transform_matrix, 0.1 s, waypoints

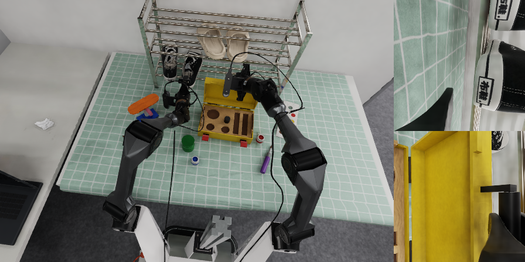R 531 -61 240, 73 32 -61, 65 -3 76, 18. L 582 153 105, 96 3 -28, 28 1 96, 100. Camera -117 40 910, 50 3 -87, 11 -99 3
right matrix: -0.226 0.649 0.726 0.531 0.946 -0.031 0.322 -0.061 0.232 0.760 -0.607 0.240; gripper: 0.018
left matrix: -0.033 0.276 0.961 0.582 0.999 0.010 0.031 0.153 -0.001 0.961 -0.276 0.105; gripper: 0.100

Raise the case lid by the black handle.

right matrix: -0.231 0.601 0.765 0.563 0.949 -0.033 0.313 -0.065 0.213 0.798 -0.563 0.240; gripper: 0.000
left matrix: -0.021 0.286 0.958 0.582 1.000 0.006 0.020 0.153 0.000 0.958 -0.286 0.105
